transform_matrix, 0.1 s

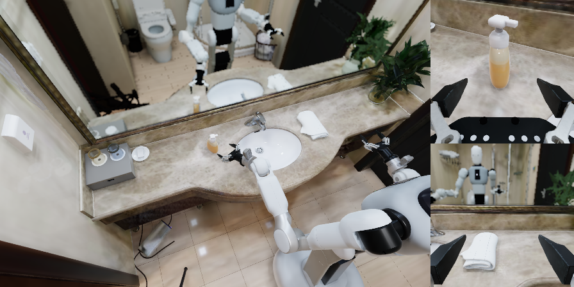R 435 -311 246, 100 -2 2, -2 -100 1, 103. L 680 458 97, 83 37 -42, 41 -91 1, 103. Camera 23 748 1217, 53 -19 -83, -33 -94 1
right matrix: -0.025 -0.019 1.000 0.435 0.015 -1.000 -0.019 -0.311 1.000 0.014 0.025 0.246; gripper: 0.103
left matrix: 0.377 0.411 0.830 0.680 0.179 -0.912 0.370 0.458 0.909 0.010 -0.417 0.097; gripper: 0.103

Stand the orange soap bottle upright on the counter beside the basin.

left matrix: 0.378 0.414 0.828 0.682 0.170 -0.910 0.378 0.464 0.910 -0.002 -0.414 0.096
